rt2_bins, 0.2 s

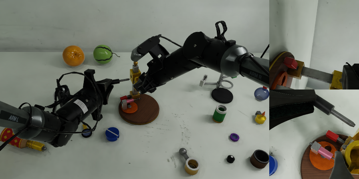R 506 -2 108, 38 54 -75, 82 -57 0, 30. L 507 95 102, 88 -43 -19, 25 8 97, 12. Camera 18 28 527, 74 -2 -67, -1 -100 1

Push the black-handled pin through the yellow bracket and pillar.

0 128 128 128 128 128 128 255 128 128 128 128 128 128 255
